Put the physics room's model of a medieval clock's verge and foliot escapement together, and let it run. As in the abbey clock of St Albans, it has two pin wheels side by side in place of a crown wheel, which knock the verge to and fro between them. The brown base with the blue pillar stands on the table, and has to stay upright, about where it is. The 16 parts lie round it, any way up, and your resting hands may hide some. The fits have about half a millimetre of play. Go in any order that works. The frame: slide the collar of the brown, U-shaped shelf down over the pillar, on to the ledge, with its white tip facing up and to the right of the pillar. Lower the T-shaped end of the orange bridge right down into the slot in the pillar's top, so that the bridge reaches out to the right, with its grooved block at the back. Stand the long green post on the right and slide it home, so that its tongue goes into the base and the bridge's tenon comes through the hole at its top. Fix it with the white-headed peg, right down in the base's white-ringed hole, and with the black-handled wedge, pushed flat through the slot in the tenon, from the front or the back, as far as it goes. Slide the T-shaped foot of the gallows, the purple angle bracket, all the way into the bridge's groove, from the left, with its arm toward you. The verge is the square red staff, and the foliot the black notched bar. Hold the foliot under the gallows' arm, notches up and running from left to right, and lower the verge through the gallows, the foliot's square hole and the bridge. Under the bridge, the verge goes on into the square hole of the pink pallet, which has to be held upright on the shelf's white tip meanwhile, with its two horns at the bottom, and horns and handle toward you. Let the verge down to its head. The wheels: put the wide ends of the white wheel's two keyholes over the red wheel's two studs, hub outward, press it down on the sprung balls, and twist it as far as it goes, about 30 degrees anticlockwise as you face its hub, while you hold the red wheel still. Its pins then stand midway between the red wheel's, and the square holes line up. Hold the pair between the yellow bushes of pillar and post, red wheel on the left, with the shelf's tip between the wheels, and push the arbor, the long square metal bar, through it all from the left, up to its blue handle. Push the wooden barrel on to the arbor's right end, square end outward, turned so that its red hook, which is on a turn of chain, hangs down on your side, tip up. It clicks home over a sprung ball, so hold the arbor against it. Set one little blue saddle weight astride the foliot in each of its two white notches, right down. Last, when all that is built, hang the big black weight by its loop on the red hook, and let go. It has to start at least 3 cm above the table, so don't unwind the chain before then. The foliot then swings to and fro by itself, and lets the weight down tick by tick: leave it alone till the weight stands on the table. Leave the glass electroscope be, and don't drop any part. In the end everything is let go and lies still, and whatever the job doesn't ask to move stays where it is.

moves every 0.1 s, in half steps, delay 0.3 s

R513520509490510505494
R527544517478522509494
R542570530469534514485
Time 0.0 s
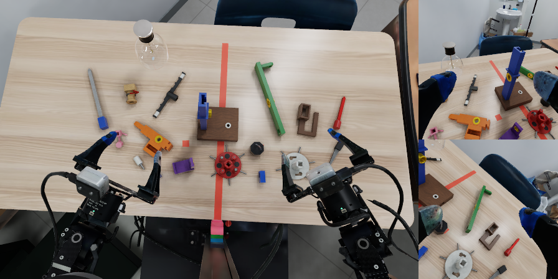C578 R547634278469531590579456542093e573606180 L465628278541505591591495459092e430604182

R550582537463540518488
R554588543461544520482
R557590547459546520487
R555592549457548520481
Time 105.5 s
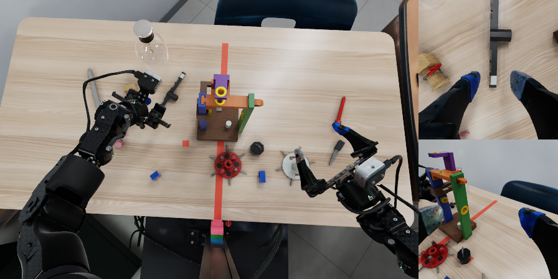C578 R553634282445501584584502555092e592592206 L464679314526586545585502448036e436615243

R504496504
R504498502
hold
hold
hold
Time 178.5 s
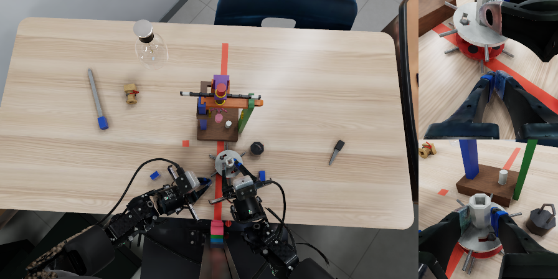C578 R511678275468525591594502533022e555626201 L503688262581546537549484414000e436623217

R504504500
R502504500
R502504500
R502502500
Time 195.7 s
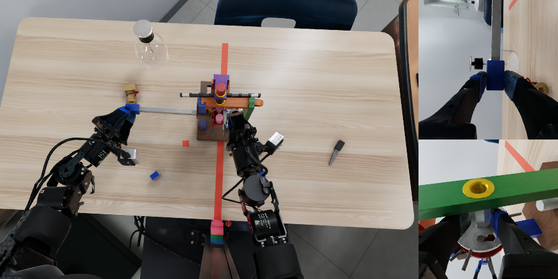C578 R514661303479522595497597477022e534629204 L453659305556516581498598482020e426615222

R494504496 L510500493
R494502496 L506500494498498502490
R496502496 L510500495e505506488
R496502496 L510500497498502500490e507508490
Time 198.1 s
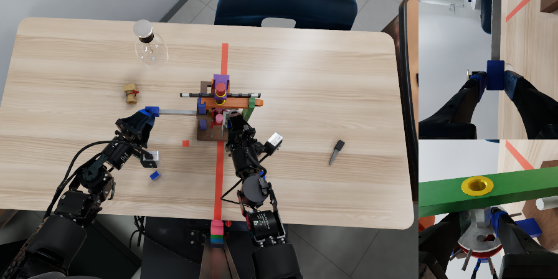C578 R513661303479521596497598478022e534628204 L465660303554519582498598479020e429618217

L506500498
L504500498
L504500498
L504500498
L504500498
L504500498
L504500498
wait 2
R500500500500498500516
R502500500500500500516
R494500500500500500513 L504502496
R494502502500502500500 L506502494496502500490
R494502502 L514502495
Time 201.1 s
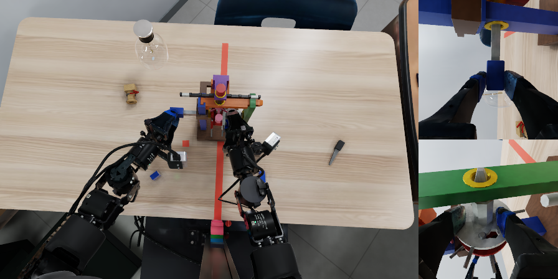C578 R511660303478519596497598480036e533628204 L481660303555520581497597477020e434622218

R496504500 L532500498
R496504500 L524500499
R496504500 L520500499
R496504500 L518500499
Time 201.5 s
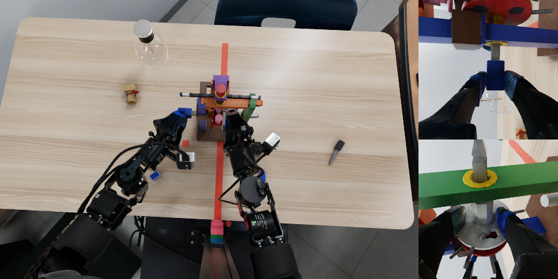C578 R511660303478519596497598480036e533628204 L486660302555520581497597477020e436623218

R496502500 L522500499
R496504500 L516500499
R500504500498500498500 L508500500500498498490
R506504502498502498500 L500502502500496500490
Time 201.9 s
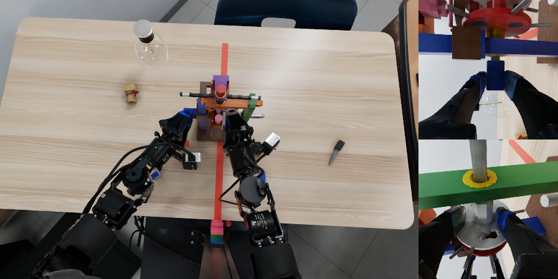C578 R511660303478519596497598480036e533628204 L489660302555520581497597477020e437624218

R506504502
R504504500
R504504502
R504504502
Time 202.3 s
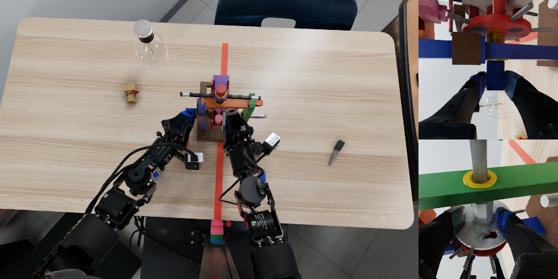C578 R511660303479519596497598480036e533628204 L490660302555520581497597478020e438624218

R504504500
R504504500
R504504500
R504504500
R507496476 L500500500500498500514
R510488453502498500500 L500500500500500500500
R525482439507496490507 L500500502500500500505
R537484438511496479507 L492498506
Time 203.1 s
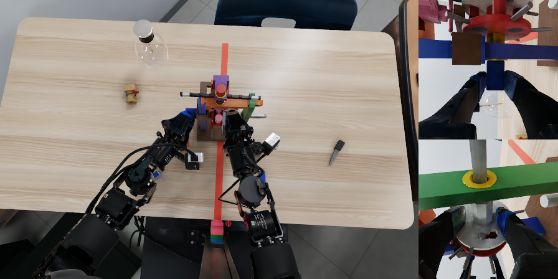C578 R511660302479520596497598479036e534628202 L490660302555520581497597478021e438624218

R560476457520494461512 L494498504500496498505
R573472474527490447509 L494500504500498500508
R579464484533488440513 L488498497500498500508
R581464486533488440509 L483496487
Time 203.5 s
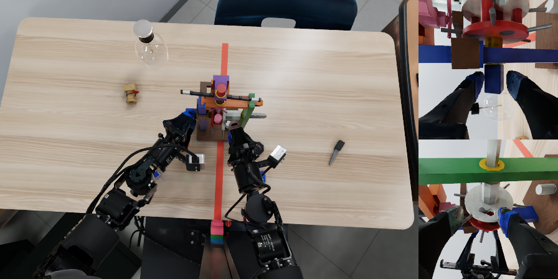C578 R514656293475516595508599486044e537626194 L491660301556520580496597478029e438624218

R581462488535488440513 L474492467
R579460488535486440509 L462492454
R577460488535486440513 L452502454493492486500
R577458488535486440509 L446510461487484473500
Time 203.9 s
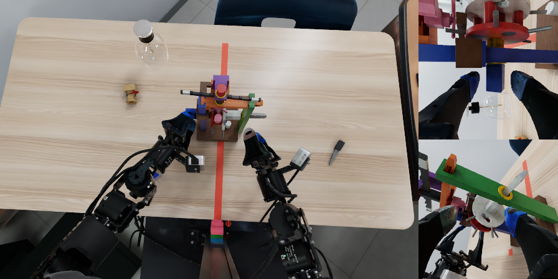C578 R526649288467506594551585513061e551624190 L490658299557519580498598478038e436623215

R575458486535486440512e582460502 L446522469482478461505
R575456486535486442509e584452506 L447528473480476453505
R567460484533482442512 L443534485477472449505
R565460487533482444508 L446532493475468449500
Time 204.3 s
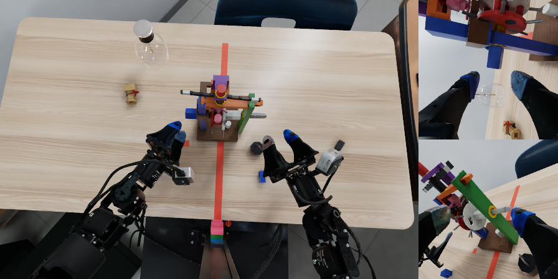C578 R537643286458501591575557534075e562620189 L483658292554515583515595474039e433621210

R560466491528488455509 L444530509475464451500
R548472494520492465505e553452511 L447530517476464453500
R528482495511496481500e543460512 L445530529476462455500
R510492495504496494500 L444530539474460455500
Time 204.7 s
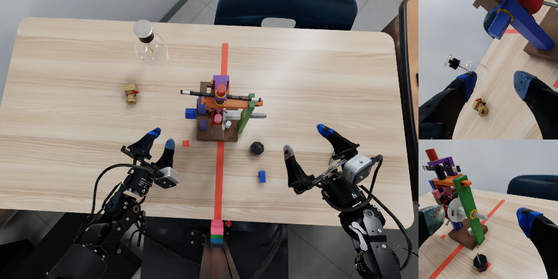C578 R548636283448499585584515552088e575612190 L472663290541510591553578467045e436622205

R504496496 L445528551474456457506
R506492500 L443524559474456459506e537520524
R504492500e516484509 L445522563474456459505
R504492500e519482511 L443522565474454461500
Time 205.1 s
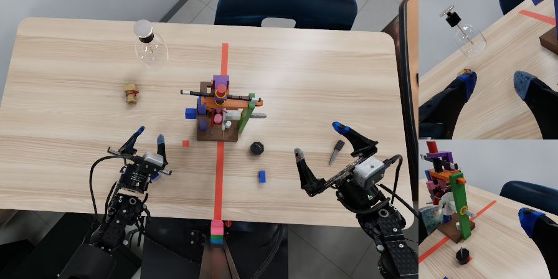C578 R553634282445501584584501555092e581606192 L462670295520518596583549473046e441625206

R502496500 L449520563476458463500
R504496502 L451518563478462465500
R502496502 L461512552482468471500
R502496502 L468506544487474477500
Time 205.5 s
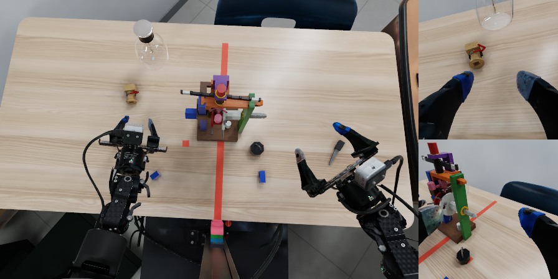C578 R553634282445501584584501555092e582605192 L450677307496538593599517497052e448628213

L483502525493486488500
Re508492506 L493498512
Re508492506
L496502500
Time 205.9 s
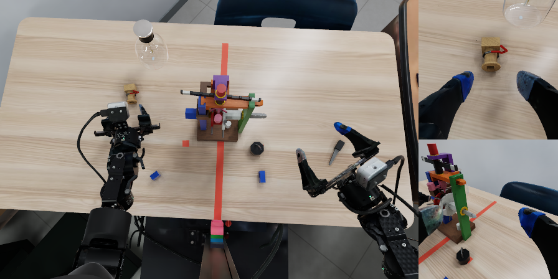C578 R553634282445500584584502555092e583604193 L444679314488547587599502513052e451629221

L494502500
L496502500
L496500500
hold
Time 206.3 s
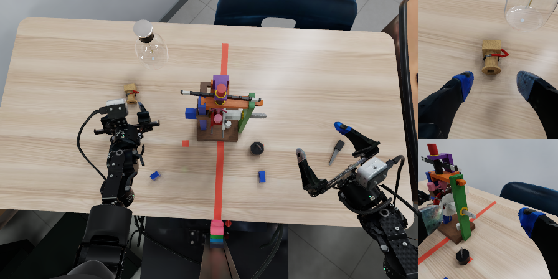C578 R553634282445500584584501555092e583604193 L444679315487548587599502514052e451629222

hold
L497512510
L497524518
L503522518
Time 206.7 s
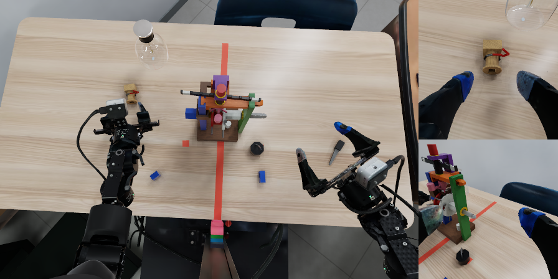C578 R553634282445500584584501555092e583603193 L444679315487548587599502514052e451629223

L507518518
L505516516
L503516514
L505510514
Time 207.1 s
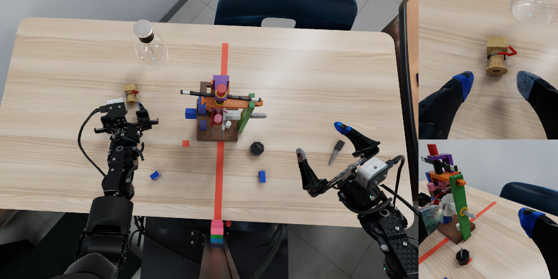C578 R553634282445500584584501555092e584603193 L442683317486549586599502515052e452628227

L505510512
L505510512
L505512510
L507506510
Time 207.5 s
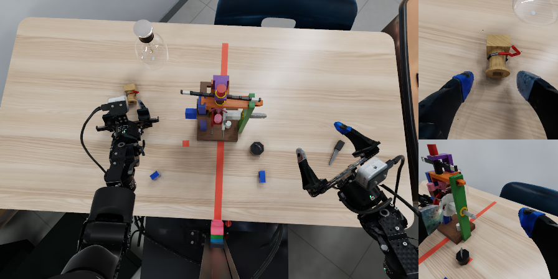C578 R553634282445500584584501555092e584603193 L442686319486549586599502515052e453627232

L506502506500504500460
L506500504500504500460
L502500502500502500462
L502500500500500500471
